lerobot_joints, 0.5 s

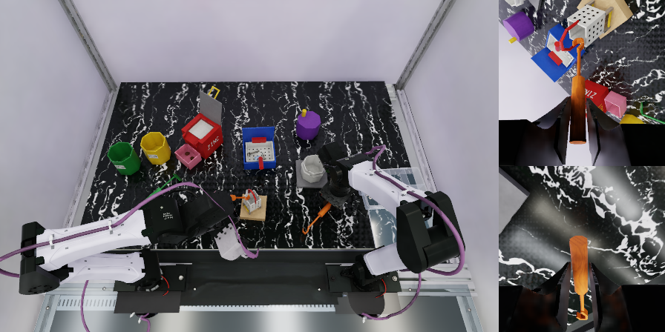R joints 20 83 48 -49 11 67, 215 -227 44, 15 -16 -98, -71 -70 0, 16. L joints -72 58 53 -47 -16 81, 163 81 190, 44 -46 -77, -39 67 -63, 16. Camera -176 11 952, 51 1 -86, 0 -100 -1
{"right_j1.pos": 20.0, "right_j2.pos": 82.9, "right_j3.pos": 48.1, "right_j4.pos": -49.3, "right_j5.pos": 11.1, "right_j6.pos": 66.6, "right_grip.pos": 18, "left_j1.pos": -71.6, "left_j2.pos": 58.4, "left_j3.pos": 53.0, "left_j4.pos": -47.4, "left_j5.pos": -16.4, "left_j6.pos": 80.9, "left_grip.pos": 18}

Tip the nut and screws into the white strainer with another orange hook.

{"right_j1.pos": 19.8, "right_j2.pos": 85.3, "right_j3.pos": 43.9, "right_j4.pos": -42.6, "right_j5.pos": 10.6, "right_j6.pos": 65.8, "right_grip.pos": 0, "left_j1.pos": -68.7, "left_j2.pos": 44.7, "left_j3.pos": 51.8, "left_j4.pos": -48.8, "left_j5.pos": -12.5, "left_j6.pos": 84.5, "left_grip.pos": 0}
